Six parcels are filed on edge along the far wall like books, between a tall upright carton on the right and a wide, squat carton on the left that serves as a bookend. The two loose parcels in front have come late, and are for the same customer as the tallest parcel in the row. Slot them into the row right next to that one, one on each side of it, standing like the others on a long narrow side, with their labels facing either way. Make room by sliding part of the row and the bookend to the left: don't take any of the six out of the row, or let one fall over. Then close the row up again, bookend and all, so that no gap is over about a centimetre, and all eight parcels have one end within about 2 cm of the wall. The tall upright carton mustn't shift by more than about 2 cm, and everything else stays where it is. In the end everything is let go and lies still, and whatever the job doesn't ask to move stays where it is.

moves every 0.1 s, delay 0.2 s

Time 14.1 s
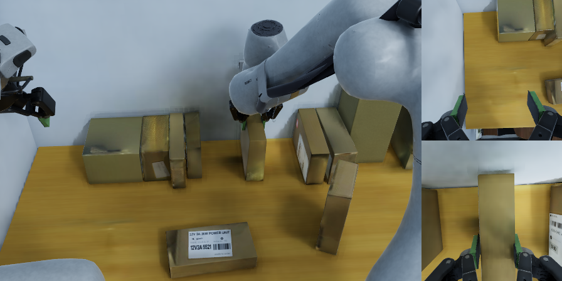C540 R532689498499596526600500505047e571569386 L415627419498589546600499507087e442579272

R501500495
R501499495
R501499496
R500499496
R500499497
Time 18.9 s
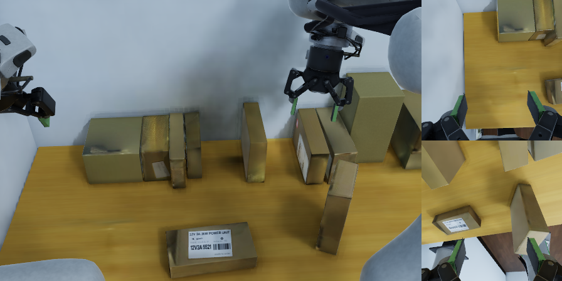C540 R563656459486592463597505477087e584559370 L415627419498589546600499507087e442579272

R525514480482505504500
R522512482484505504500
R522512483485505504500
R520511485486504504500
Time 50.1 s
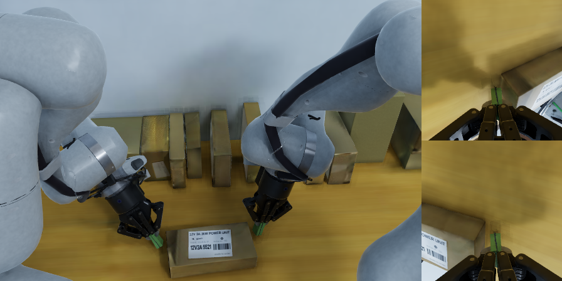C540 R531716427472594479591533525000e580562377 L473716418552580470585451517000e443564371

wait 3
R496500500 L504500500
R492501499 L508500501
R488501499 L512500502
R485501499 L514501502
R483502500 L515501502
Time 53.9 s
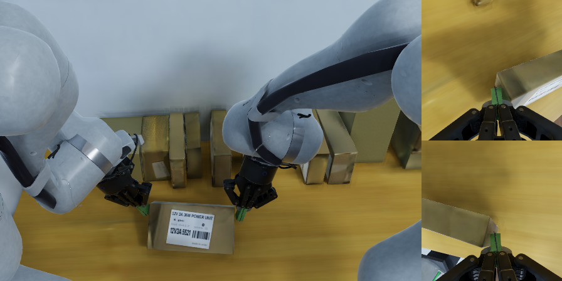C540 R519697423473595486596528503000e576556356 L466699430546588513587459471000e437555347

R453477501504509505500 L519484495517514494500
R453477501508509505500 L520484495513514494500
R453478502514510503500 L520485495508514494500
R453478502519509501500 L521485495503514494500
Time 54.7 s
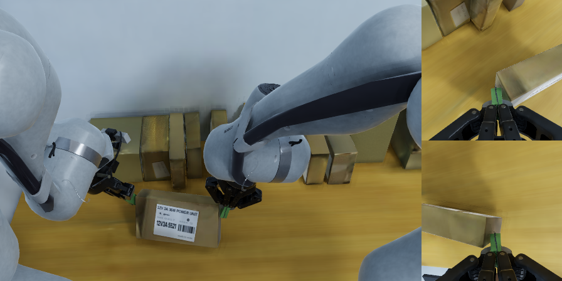C540 R510692421475597504596525490000e574555345 L458695435549582528580470447000e434554344

R451476505524506499500 L522492496497517494500
R451474509524506499500 L522495495496517495500
R451473512525505499500 L520500494495517496500
R450471514526505498500 L518504494494517497500
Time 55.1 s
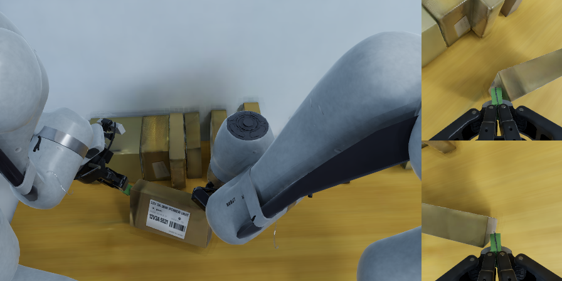C540 R505692418487595529597518484000e568556335 L455691439553581525573470439000e433554344

R449470516527503497500 L516507493494516498500
R449469517526502497500 L514509492494515498500
R449469517523501498500 L514510491494514498500
R448469517521500499500 L513510490495513498500
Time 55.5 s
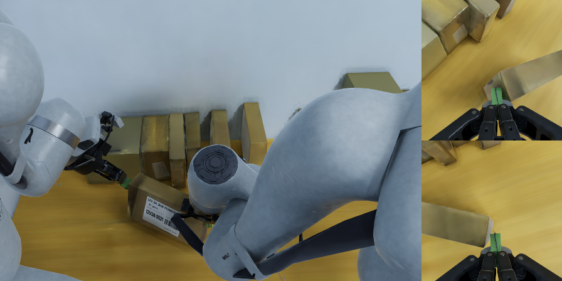C540 R502694417499589546597512478000e556563320 L455689442556580520567470432000e433555347

R447470515519499500500 L511510490495513499500
R445471514517499501500 L510510489495512499500
R444472512515498502500 L511509489494511499500
R446472511512497505500 L512508487494510499500
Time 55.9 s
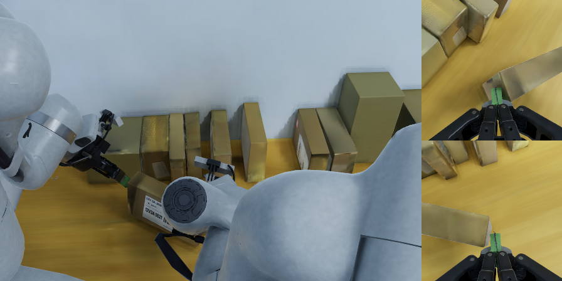C540 R501694418510580559597506475000e547573305 L454690444558580516562470428000e433555350

R447473510509495507500 L513508486494509499500
R448473508506494508500 L515508485495508499500
R449474507505494509500 L515508483495507499500
R448474506504494509500 L515507483495507499500
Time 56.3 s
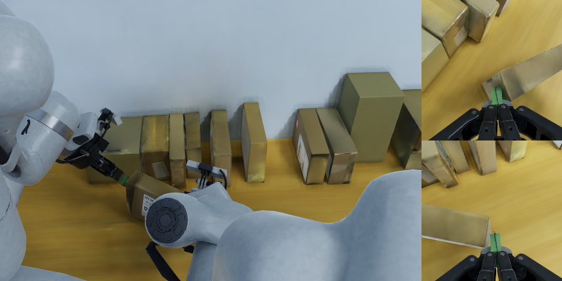C540 R500693419516574565596503472000e543580299 L453690445558580514560469426000e433556352

R448474506504494509500 L515507483495507499500
R448474505504494509500 L515507483495507499500
R448474505504494509500 L515507483495507499500
R447476504504493510500 L515514482495507499500
R446477504504493510500 L514522482495506499500
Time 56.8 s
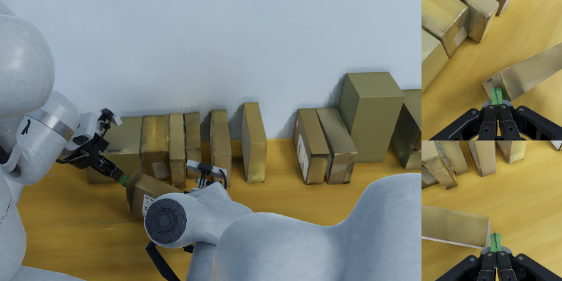C540 R501693419517574565596503472000e543580299 L453690445558580514559470426000e433556353

R445482502504493510500 L513526480494506499500
R444485501504493510500 L513527480495505498500
R443487501504493510500 L514524481496505498500
R442486501504493510500 L514520482496504498500
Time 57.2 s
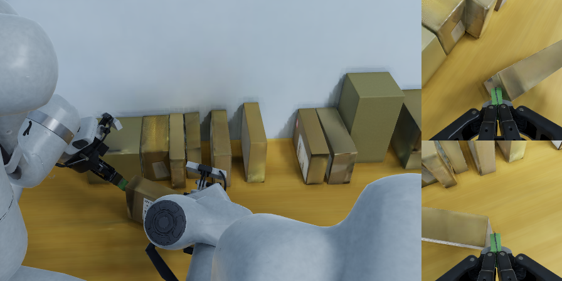C540 R500694419517574565596503472000e542581299 L452694443558581512558469425000e434557355

R444485501505493510500 L512515484497504498500
R445485501505493510500 L510512485497503498500
R448487501504493510500 L507511487497503498500
R451490500504492510500 L504511488496503498500
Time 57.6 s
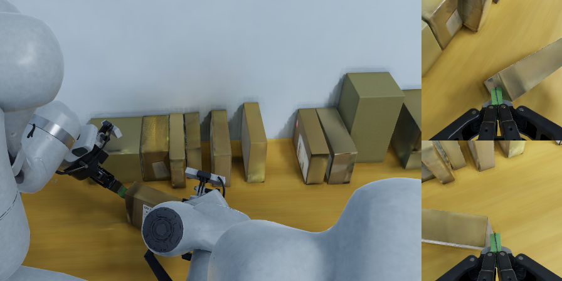C540 R500697418518574565596502471000e541582299 L452697442558581510557468424000e434558358

R458494501503492510500 L499510492496503498500
R466496502503493510500 L495509497497503498500
R475498502503494510500 L490506503497503499500
R484499500502494509500 L485504510497503500500
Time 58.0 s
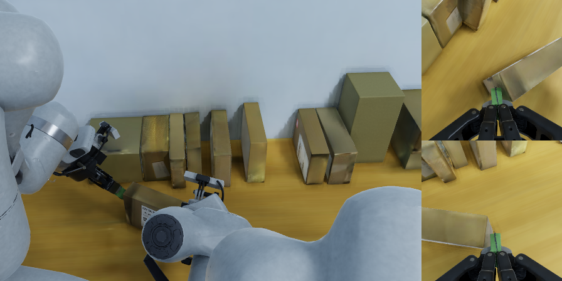C540 R499699417517573566596503472000e540583298 L451698442559580510557468424000e434558358

R489495497502495508500 L482504513497502500500
R492491493502496508500 L479505514497503501500
R487478491502496508500 L481497510497503502500
R482467489502495507500 L483488506497503502500
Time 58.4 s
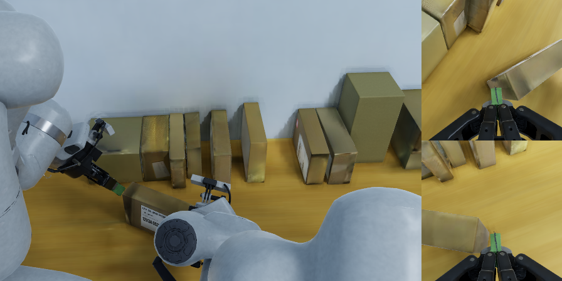C540 R503702419514573567596505474000e538584298 L448697444561579510556466424000e433558360

R478453489499491506514 L485470510497505504514
R477445488495488504505 L487454514497506507505
R474454489490483501511 L492452523499509511518
R472470489485480500500 L497456530501512514506
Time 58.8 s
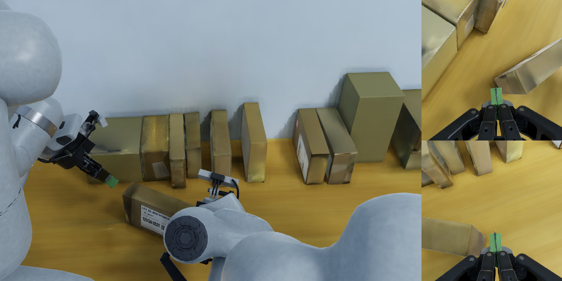C540 R505695419513572569597507476007e543582296 L444692448560579508554467422007e432559360

R473487488485482500506 L501472524500510513512
R472495491483481500508 L504482527499512515514
R470496493482479499508 L503487530499514517513
R470495493485483501507 L501493524499511514513
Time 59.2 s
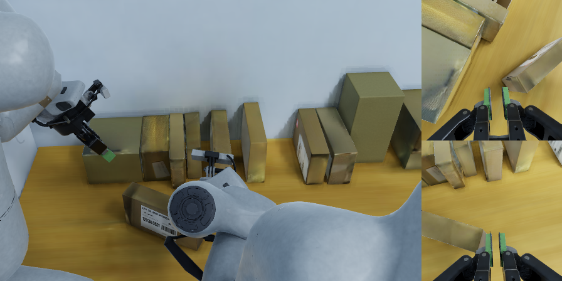C540 R504685419508574566599501487012e551576297 L443679456554584506549475416019e432557356

R466494495484482501507 L494497531499512516516
R464494497483479500507 L487501535499514518513
R463493499483478499514 L476508538499514520527
R463493501482479499508 L470514540500514520516
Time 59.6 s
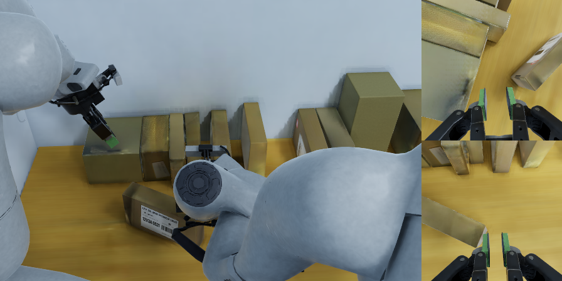C540 R502686419504582557600493503023e555567308 L443673464542591502539484409036e434558358

R465493501484482500508 L469518535499512517512
R466493502485483501508 L466523531499511516512
R467492503486483501508 L461525530500512515512
R468492504486483501507 L455526529501512515512
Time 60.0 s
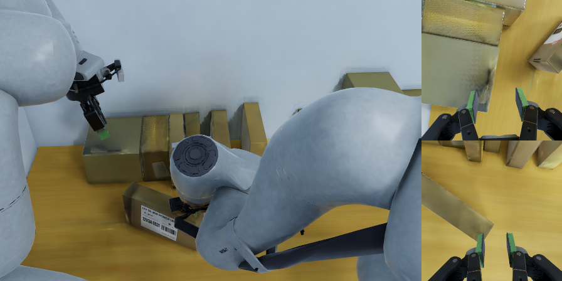C540 R499686420502588547597487520035e559561320 L436674474528596500529492405058e436561366

R471492504488486502500 L462522524501510512500
R471492505488486502507 L462522525501510513512
R471492505488485502507 L461522526501511514512
R470491506487484501507 L457523529501512515511
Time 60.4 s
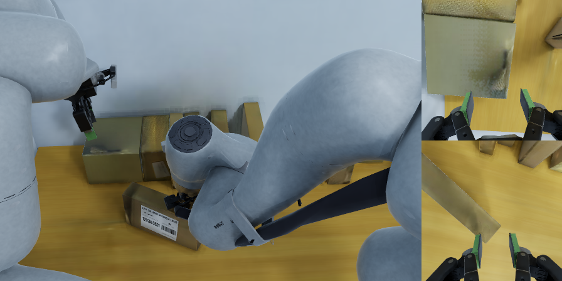C540 R497686420501592539594485532042e562558329 L428679479519598499521495402070e436564373

R471491505489487503500 L467519524501509512500
R469491506487485502508 L468519523501508511505
R468491506486483501508 L470518521501508511505
R468491504487485503507 L474514518500507510505
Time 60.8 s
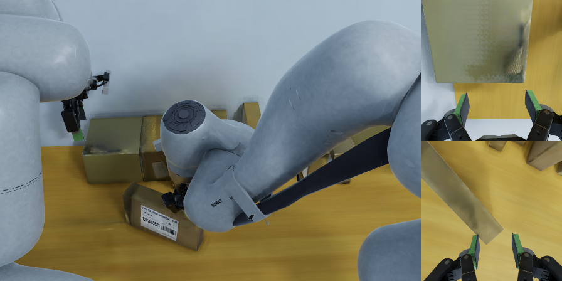C540 R495686422503595532588483544050e566556340 L417684485510600500512499401082e436568379

R464491505483485504508 L481511513500505508500
R465492506481483503507 L487508510500504507500
R466493507480480501515 L490506507500503506500
R466495507480478499508 L491505506499503505500
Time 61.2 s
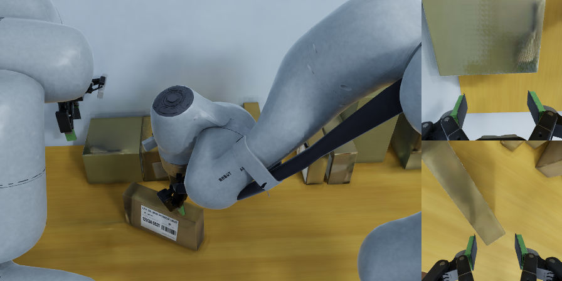C540 R492685423505597524580481558061e573557357 L413687488505600500508500400087e436571382

R467497506481479499515 L492505505499503505500
R468499505482480499507 L492505505499502505500
R471501505484483500507 L493506505499502504500
R473502506485484500507 L496505504499501503500
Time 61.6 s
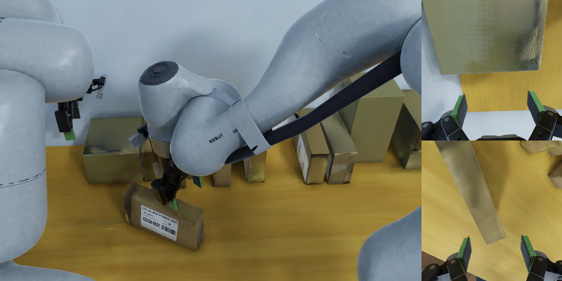C540 R489682425509599510567486573077e578561373 L412687489504600501506500400087e436571383

R474503506486484500507 L498503503
R475504506486484499507
R477505505489488501500
R479507504491492502500 L501498498
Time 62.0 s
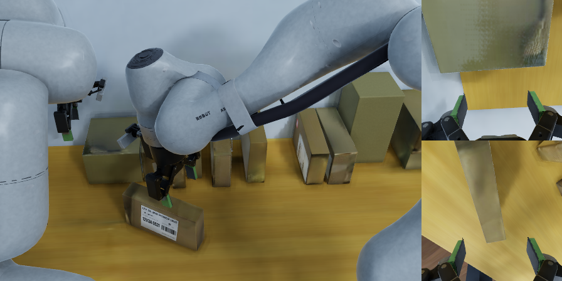C540 R486681426513599502557491582087e578566382 L410688490501600500505500400087e436573385

R482508503493494503500 L502498498
R485508502495495503500 L502498497
R486507502496496503500 L502499497
R486506501496497503500 L501499497
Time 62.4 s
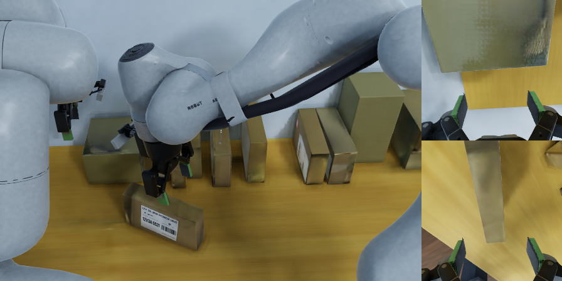C540 R484681427515599497550495586087e576570387 L410688491500600500504500400087e436573385

R487506501496497503500 L501499497
R490505501497498502500 L501499497
R494504500 L501499497
R498502500 L501499497
